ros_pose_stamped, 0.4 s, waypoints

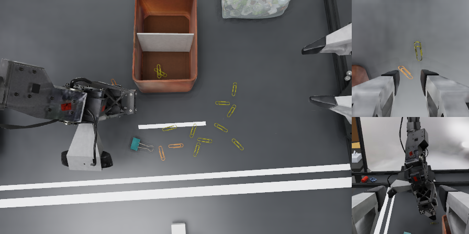R -2 -179 329, 0 100 7, 100 0 -1, 57. L 59 135 46, 30 -5 -95, 10 99 -2, 22. Camera -130 6 714, 21 -2 -98, -6 -100 1
right_pose: {position: {x: -0.0018, y: -0.1789, z: 0.3287}, orientation: {x: -0.486, y: -0.479, z: -0.514, w: 0.519}}
right_gripper: {position: 0.0574}
left_pose: {position: {x: 0.0591, y: 0.1350, z: 0.0464}, orientation: {x: 0.047, y: 0.987, z: -0.020, w: 0.152}}
left_gripper: {position: 0.0218}

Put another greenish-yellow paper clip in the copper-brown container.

right_pose: {position: {x: -0.0016, y: -0.1789, z: 0.3287}, orientation: {x: -0.485, y: -0.479, z: -0.515, w: 0.520}}
left_pose: {position: {x: 0.0621, y: 0.1396, z: 0.0306}, orientation: {x: 0.046, y: 0.987, z: -0.005, w: 0.155}}
left_gripper: {position: 0.0227}
